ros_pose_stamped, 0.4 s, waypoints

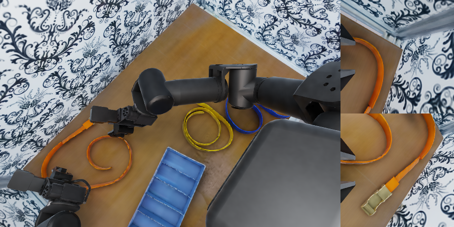R 451 65 94, 45 41 -79, 68 -73 0, 33. L 480 327 99, 59 25 -77, 38 -93 -1, 37. Camera 176 51 840, 19 -22 -96, -76 -65 0
right_pose: {position: {x: 0.4512, y: 0.0654, z: 0.0942}, orientation: {x: -0.881, y: -0.345, z: -0.301, w: 0.115}}
right_gripper: {position: 0.0326}
left_pose: {position: {x: 0.4800, y: 0.3268, z: 0.0985}, orientation: {x: -0.924, y: -0.179, z: -0.332, w: 0.070}}
left_gripper: {position: 0.0371}

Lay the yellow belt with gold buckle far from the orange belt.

right_pose: {position: {x: 0.4120, y: -0.0344, z: 0.1067}, orientation: {x: -0.907, y: -0.274, z: -0.306, w: 0.093}}
right_gripper: {position: 0.0380}
left_pose: {position: {x: 0.4433, y: 0.2179, z: 0.1162}, orientation: {x: -0.934, y: -0.074, z: -0.349, w: 0.031}}
left_gripper: {position: 0.0431}
